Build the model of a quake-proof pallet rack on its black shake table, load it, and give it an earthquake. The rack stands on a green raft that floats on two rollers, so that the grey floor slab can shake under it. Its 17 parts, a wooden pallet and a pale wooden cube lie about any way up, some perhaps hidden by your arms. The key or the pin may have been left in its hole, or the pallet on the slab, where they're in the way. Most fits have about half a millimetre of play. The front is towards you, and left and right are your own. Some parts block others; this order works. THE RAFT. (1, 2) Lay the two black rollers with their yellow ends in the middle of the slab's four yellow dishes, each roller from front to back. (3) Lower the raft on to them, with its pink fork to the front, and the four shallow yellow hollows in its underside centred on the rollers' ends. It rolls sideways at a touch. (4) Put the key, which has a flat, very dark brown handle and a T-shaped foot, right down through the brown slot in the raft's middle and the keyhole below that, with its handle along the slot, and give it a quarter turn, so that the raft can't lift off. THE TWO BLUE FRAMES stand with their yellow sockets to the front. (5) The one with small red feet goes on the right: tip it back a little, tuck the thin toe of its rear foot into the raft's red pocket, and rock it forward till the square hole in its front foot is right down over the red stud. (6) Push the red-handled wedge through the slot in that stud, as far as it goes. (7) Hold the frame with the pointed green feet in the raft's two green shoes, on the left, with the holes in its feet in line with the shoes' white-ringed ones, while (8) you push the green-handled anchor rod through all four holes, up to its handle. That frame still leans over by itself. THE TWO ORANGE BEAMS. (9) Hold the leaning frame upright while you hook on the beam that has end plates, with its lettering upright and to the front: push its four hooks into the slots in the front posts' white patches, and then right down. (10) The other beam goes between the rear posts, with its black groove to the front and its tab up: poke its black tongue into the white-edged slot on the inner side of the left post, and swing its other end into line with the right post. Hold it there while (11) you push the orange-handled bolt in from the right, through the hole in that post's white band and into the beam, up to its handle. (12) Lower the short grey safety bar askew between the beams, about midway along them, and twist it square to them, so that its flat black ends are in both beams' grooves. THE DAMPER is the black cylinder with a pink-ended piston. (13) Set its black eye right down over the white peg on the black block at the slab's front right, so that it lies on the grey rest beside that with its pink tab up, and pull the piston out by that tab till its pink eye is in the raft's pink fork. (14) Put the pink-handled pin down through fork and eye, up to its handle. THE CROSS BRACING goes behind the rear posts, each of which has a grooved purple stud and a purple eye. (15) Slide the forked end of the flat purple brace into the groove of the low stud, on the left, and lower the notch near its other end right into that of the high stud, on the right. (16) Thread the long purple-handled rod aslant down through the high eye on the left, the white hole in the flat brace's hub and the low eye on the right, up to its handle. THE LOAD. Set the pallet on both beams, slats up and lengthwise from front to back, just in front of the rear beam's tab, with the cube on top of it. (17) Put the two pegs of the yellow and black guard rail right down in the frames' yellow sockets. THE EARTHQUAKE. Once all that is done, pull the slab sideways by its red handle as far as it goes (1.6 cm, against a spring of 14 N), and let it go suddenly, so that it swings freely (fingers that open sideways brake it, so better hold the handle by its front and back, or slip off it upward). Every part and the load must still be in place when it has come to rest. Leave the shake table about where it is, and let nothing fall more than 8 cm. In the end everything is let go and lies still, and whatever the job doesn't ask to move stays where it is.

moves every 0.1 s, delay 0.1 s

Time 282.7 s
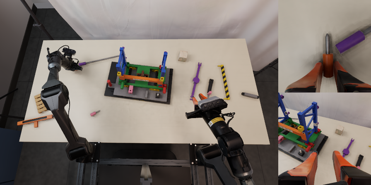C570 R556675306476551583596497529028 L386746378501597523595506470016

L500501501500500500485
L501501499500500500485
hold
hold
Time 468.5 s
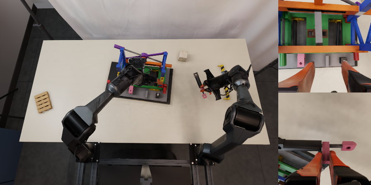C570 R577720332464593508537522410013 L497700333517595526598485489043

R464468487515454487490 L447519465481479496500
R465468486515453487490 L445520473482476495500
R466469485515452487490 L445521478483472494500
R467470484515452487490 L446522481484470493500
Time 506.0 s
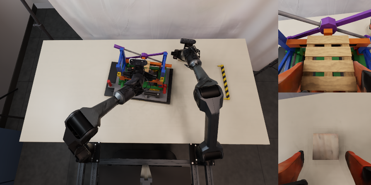C570 R561732392509587548598501479077 L496705353509573568599500487079

L501502504
L500499503
L500499503
L500499503
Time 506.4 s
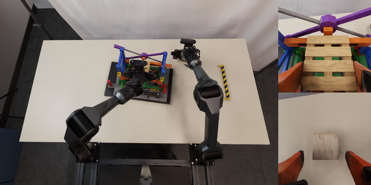C570 R561732392509587548598501479077 L496707353509573568599500488079

L500499503
L500499502
hold
hold
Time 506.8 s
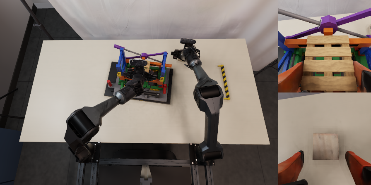C570 R561732392509587548598501479077 L496707354508572568599500488079

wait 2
L501502501
L501505502
L501507502
L501508502
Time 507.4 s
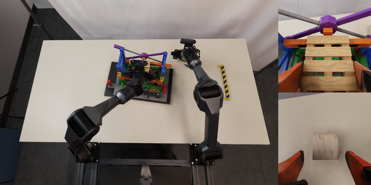C570 R561732392509587548598501479077 L496707354508572569599500488079

L500506501
L499504500
L499502499
L498502499
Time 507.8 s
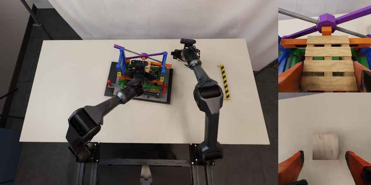C570 R561732392509587548598501479077 L497709355509572569599500487079

L499501499
L499501499
L498501499
L499501499
L499501499
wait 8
L499501500499499500514
L499501500499499500514
L499501500500499500512
hold
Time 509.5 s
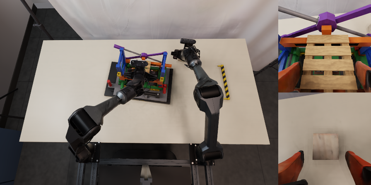C570 R561732392509587548598501479077 L497709354509572568599500488091

hold
L500498502
L501498502
L501498501
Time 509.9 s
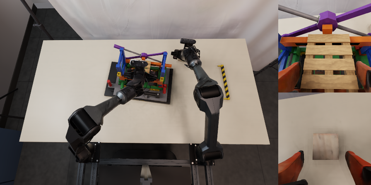C570 R561732392509587548598501479077 L497709354508572569599500488091

L501498501
L501498501
hold
hold
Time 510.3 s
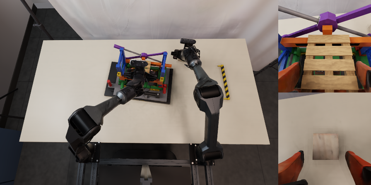C570 R561732392509587548598501479077 L497709354508572569599500488091

hold
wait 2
R500504505501499500500
R499509510502498501500
R500516513502498502500
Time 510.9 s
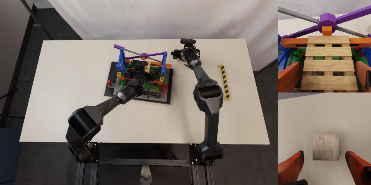C570 R561733392509587548598502479077 L497709354509572569599500488091

R501519515502498502500
R505519513501499500500
R507518510
R505510506
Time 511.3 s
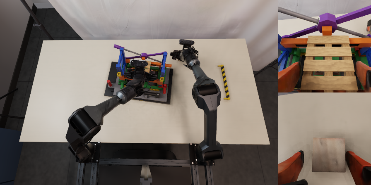C570 R560740395507588548598503481077 L497709354509572569599500488091

R504503505
R504498505
R504497505
R504497504502500499460
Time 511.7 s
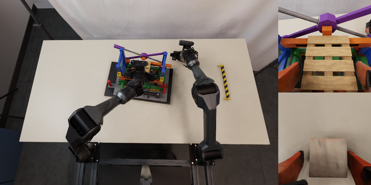C570 R561742395507588547598503481077 L497709354509572569599500488091

R504498504502500499460
R503498503502500499460
R502499502501500500460
R501499501500500500460
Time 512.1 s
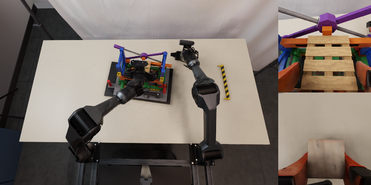C570 R562742396508587549598502481047 L497709354509572569599500488091

R500500500500500500460
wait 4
R500487499 L499494493
R500475498 L499487485499500500500
R500457498500498498490 L496479477
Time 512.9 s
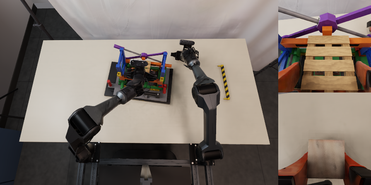C570 R562741396508587548598502481047 L497708354508572569599500488091

R498442500501495496490 L496474471
R495428501504487490490 L490469463498502500500
R492422501505481484490 L484466458497503499500
R488422498505476480490 L471465454496504498500
